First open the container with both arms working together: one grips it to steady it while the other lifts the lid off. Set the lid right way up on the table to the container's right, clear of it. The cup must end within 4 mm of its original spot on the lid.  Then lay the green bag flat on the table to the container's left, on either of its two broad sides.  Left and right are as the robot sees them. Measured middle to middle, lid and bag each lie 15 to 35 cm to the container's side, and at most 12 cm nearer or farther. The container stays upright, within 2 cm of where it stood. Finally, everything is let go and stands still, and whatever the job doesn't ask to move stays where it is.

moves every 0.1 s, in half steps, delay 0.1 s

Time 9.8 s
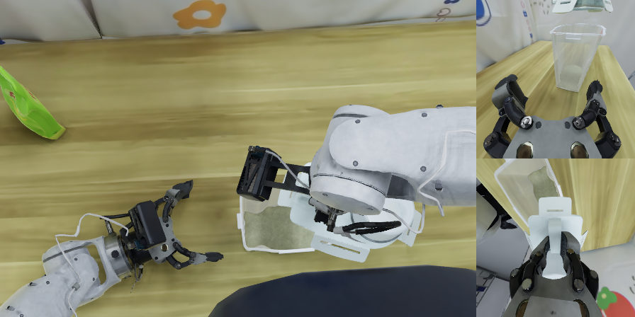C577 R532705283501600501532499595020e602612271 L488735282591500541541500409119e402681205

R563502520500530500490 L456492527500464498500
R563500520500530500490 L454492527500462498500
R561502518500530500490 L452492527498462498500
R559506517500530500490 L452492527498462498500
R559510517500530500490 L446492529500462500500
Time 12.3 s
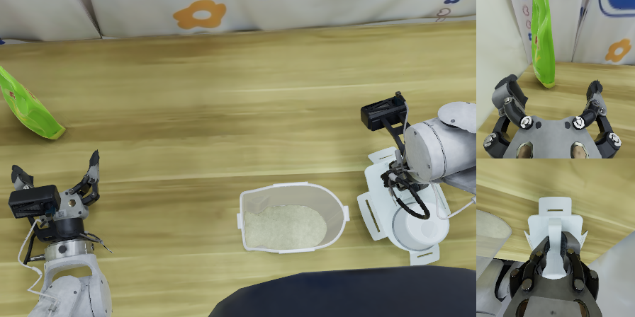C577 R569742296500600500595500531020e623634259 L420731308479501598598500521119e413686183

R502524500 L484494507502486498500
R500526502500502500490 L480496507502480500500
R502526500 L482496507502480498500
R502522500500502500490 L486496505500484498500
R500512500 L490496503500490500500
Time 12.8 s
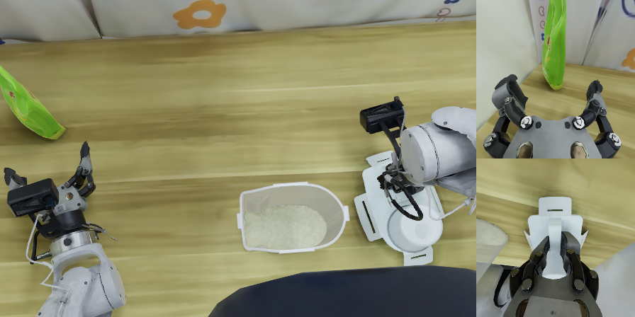C577 R569747296500600499596500529020e621637260 L416731309466500594594500534119e418689184

R500510498 L494494504502492500500
R500514500 L492496504502492498500
R502516500 L492496506502490498500
R500516500 L490496503502490500500
R500514500 L494494504502492500500e526510500
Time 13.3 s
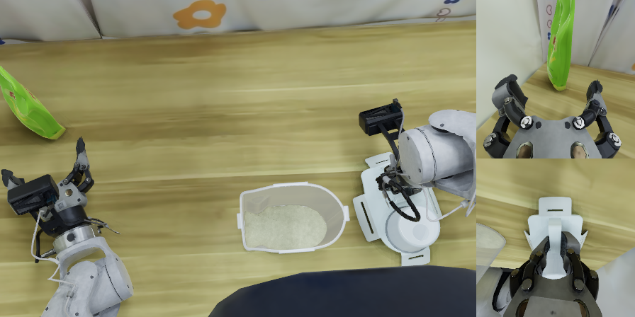C577 R569750295500600500596500528020e621639261 L414731309458501591591500542119e421691186

R500508500 L494494504e520508497
R502506498 L496500500
R502504498
R502504498
R502504498
R502504498
hold
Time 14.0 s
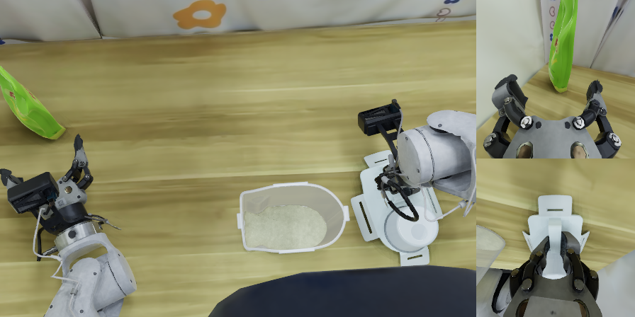C577 R569752296500600500596500528020e620640261 L413730310455500589589500545119e425693186

hold
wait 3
R500502500500500498533 L503500514500490500500
R500500500500500498533 L508500531500482500500
R500484500500500500526 L497498554500486498500
R500468504500500500508 L480500565500492498500
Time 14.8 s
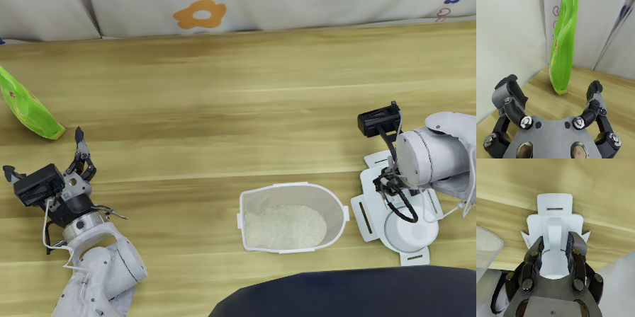C577 R569752295501600499596499528047e620639261 L413731314448501586586500552119e429695190

R500446504 L466498562e521510553
R500430504 L467500558e517506547
R498442506 L470502538
R498448508 L478498529
R500448504 L485500525
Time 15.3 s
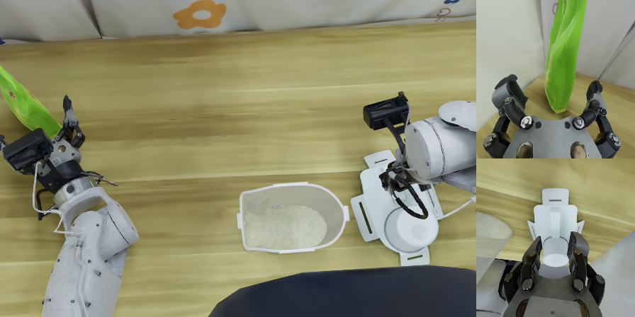C577 R569740295501600499596499529051e623634259 L407731326446501584584500554119e432696202

R500452506e517488481 L485500523
R500460506e515494485 L487500521
R496476504 L491500514
R498488502 L496498506500500500460
R500494502 L498500502500500500460
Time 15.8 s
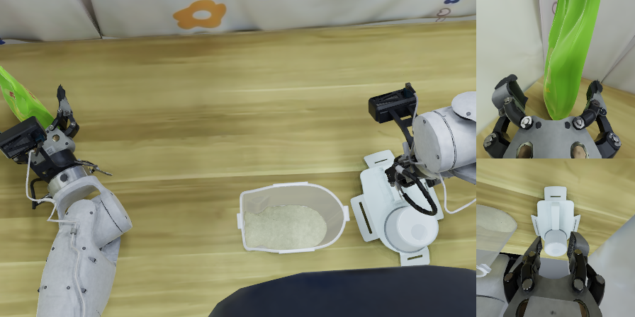C577 R569731295501600499596499529051e626631256 L404731331446500584584500554114e431696206

R500494502 L498500502500500500460
R500496502 L498500502500500500460
R500496502 L498498502500500500460
R500496502 L498498502500500500460
L500500502500500500460
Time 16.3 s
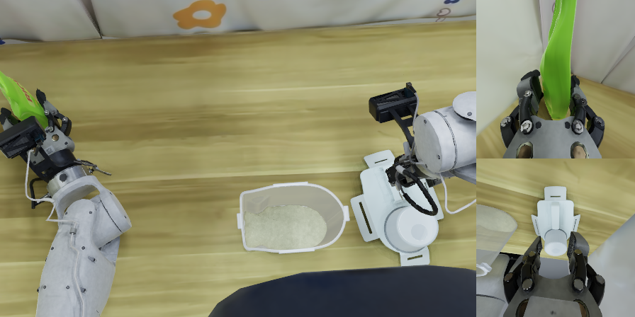C577 R569731295501600499596499528051e626631256 L404731331446500584584500554048e431696206

L500500500500500500460
L502500500500500500460
L502500500500500500460
L500500500500500500460
L500492500
L500484500
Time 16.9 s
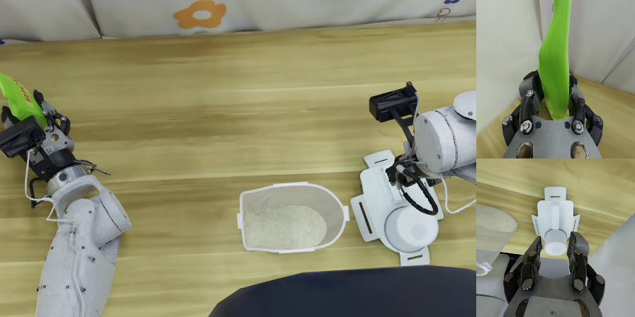C577 R569731295501600499596499528051e626631256 L404731331446501584584500554043e431696206

L502484500e507502490
L502482500e508502492
L498482500
L498478502
L496476502
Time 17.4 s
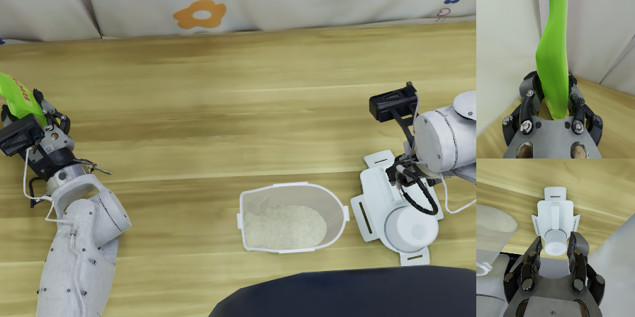C577 R569731295501600499596499528051e626631256 L404729331446502584584499554042e432696205

L498478500
L498484500
L500490500
L500492500
L500492502
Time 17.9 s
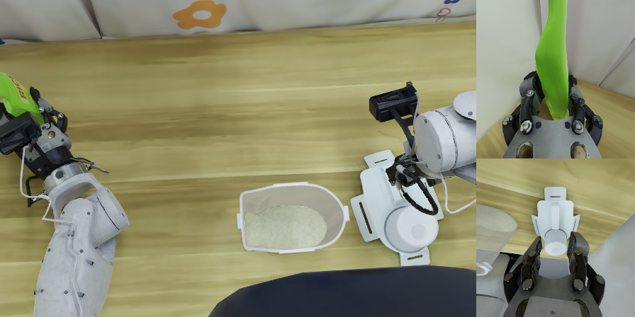C577 R569731295501600499596499528051e626631256 L404726331446502584584499554042e431696204

L500494502
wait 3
L502496496496504506490
L506494492491506512490
L513498483485510519490
L521502477481514523490
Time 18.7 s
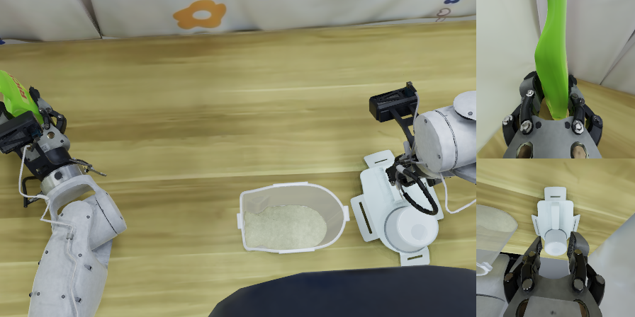C577 R569731295501600499596499528051e626631256 L405724330448501586585508551041e427695202

L524502469479514525490e470488462
L526504467479514525490e476488461
L524508463479512523490
L526508461479512525490
L532512460478514527490
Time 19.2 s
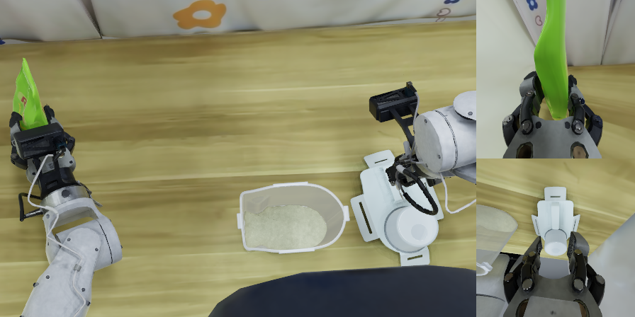C577 R569731295501600499596499528051e626631256 L411725323458507591586536537041e419691194

L535514458479516525490e484486461
L535518456479514525490e495490456
L527520451479510523490
L531520452479512525490
L535520452479514525490
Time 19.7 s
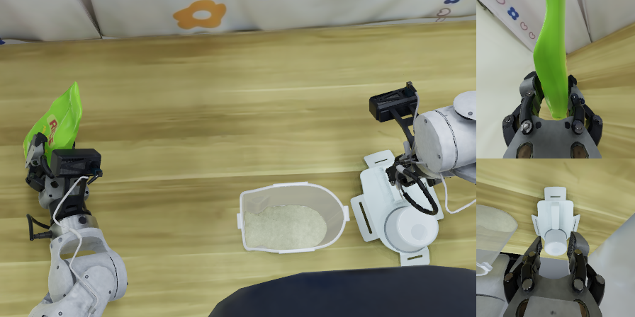C577 R569731295501600499596499528051e626631256 L419727312467515593577562517041e413687186

L537522454479514525490e492486469
L535522454479514525490e496488470
L531524452479512523490
L531524452479512525490
L533526454479512525490
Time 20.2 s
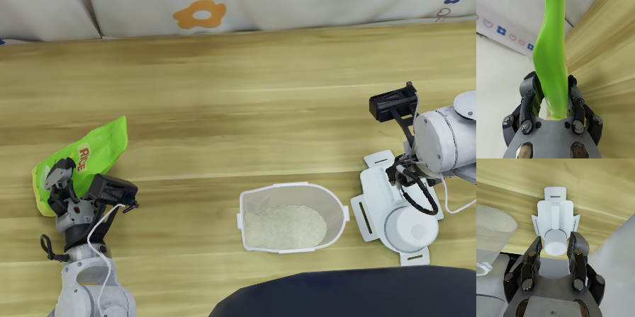C577 R569731295501600499596499528051e626631256 L429732301475526593560580494041e409682180

L531526456479512525490
L529528458477512525490
L528530460477512525490
L524530463481512523490
L520528471483510519490
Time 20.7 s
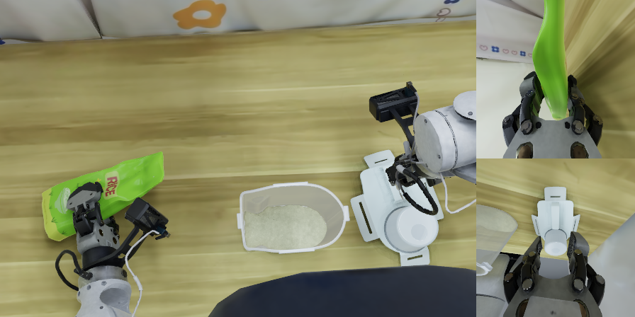C577 R569731295501600499596499528051e626631256 L436738292478537590540588474041e407680179

L513524477487508515490
L511516483489506515490
L507514484487506515490
L507510488489504511490
L505506490493504510490
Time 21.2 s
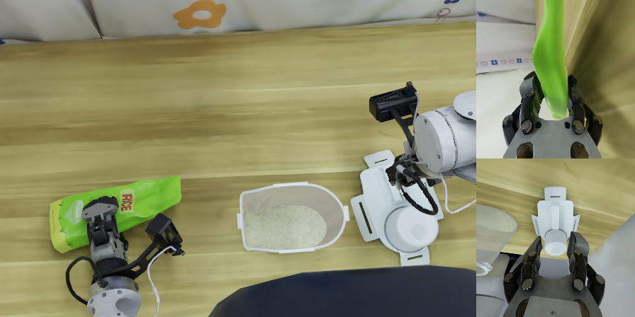C577 R569731295501600499596499528051e626631256 L440743286479545587523588459041e406680179

L504506492496502508490
L502508492494502508490
L502510494494502508490
L502508494494504508490
L500506496496502506490
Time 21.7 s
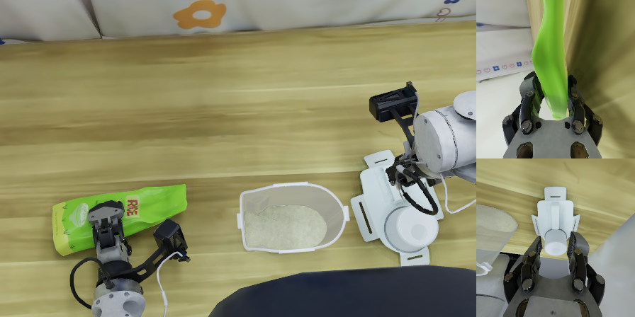C577 R569731295501600499596499528051e626631256 L442745284479548585515587454041e406680179

L496502498
L496500500
L496502500
L496502500
L496502498
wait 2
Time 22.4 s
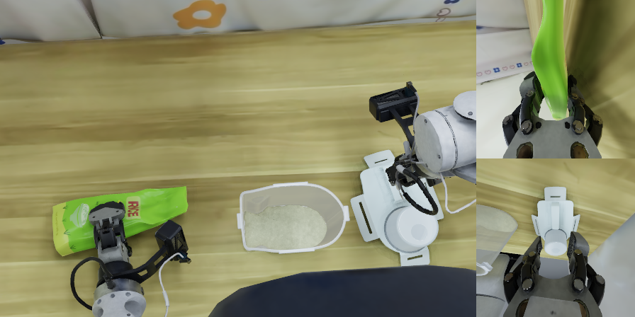C577 R569731295501600499596499528051e626631256 L442746284479549584512587452041e406680180

hold
L500506500
L500510500
L500512500
L500510502
L502510502
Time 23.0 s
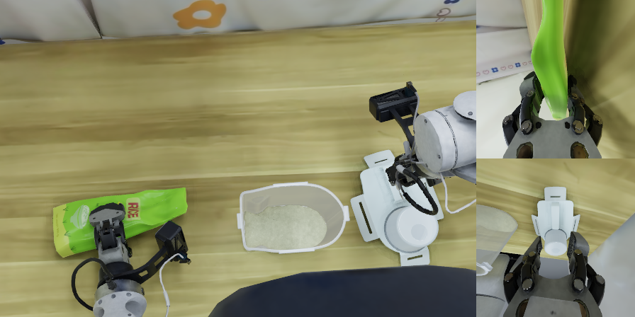C577 R569731296501600499596499528051e626631256 L442748284478550584512587452041e407681180

L502510502
L502512502
L500514500
L500500500
L500500500500500500490
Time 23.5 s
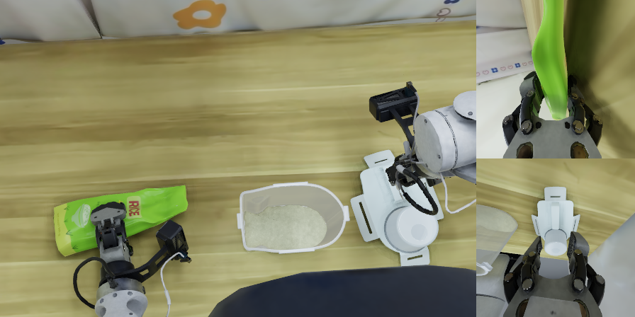C577 R569731296501600499596499528051e626631256 L442750284478549585512587453041e408682180

hold
hold
L500494502500500500524
L500486506500500500524
L500482502500500500520
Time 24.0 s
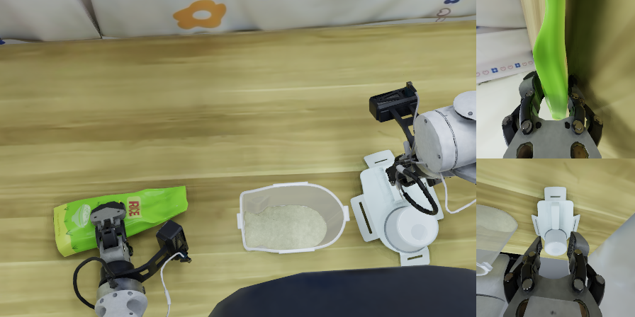C577 R569731296501600499596499528051e626631256 L442750284478549585512587453043e408682180

L500484498500500500505
L503492476
L508500458
L515504441
L518504433
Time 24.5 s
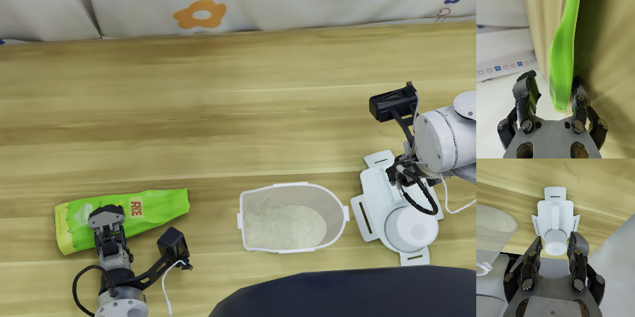C577 R569731296501600499596499528051e626631256 L443746280478548585512588454064e406679178

L518500427
L518494427
L513498453
L510480463
L508454460
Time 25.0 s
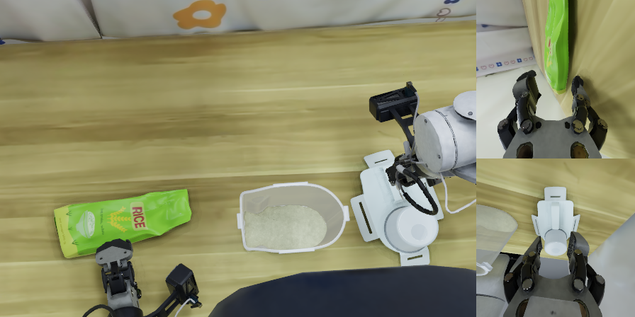C577 R569731296501600499596499528051e626631256 L447745267478548585512588453064e406676171

L510444467
L505444478
L503466490
L500492496
L498502496
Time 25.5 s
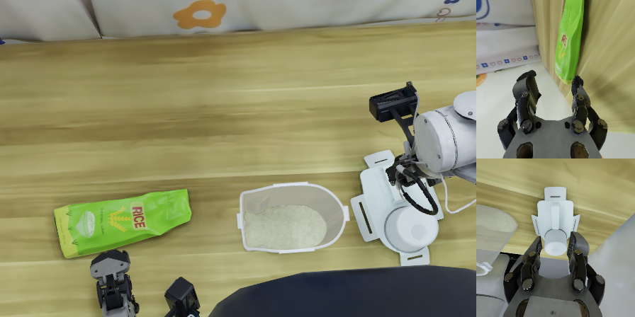C577 R569731296501600499596499528051e626631256 L448732261478548585512588453064e401669168

L498502496
hold
hold
hold
hold
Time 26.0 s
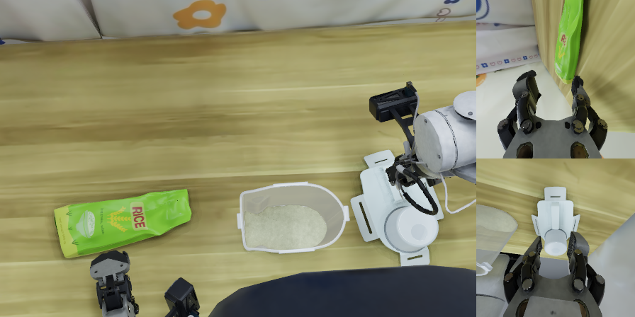C577 R569731296501600499596499528051e626631256 L448732261478549585512587453064e401669168

hold
hold
hold
hold
hold
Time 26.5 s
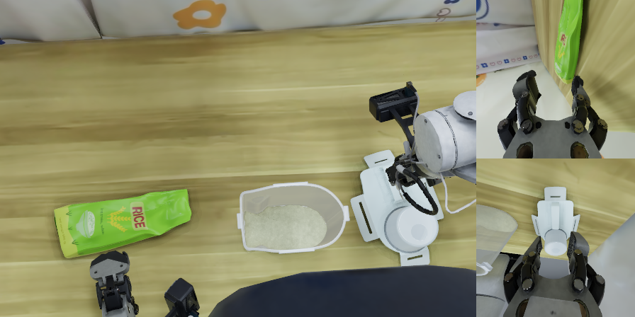C577 R569731296501600499596499528051e626631256 L448733261478549585512587453064e401669168

hold
hold
hold
hold
hold
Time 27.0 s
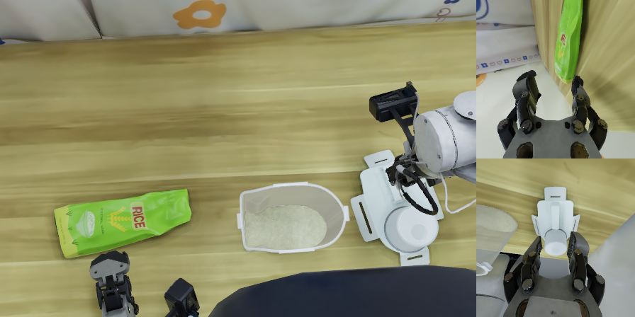C577 R569731296501600499596499528051e626631256 L448733261478549585512587453064e401669168

done
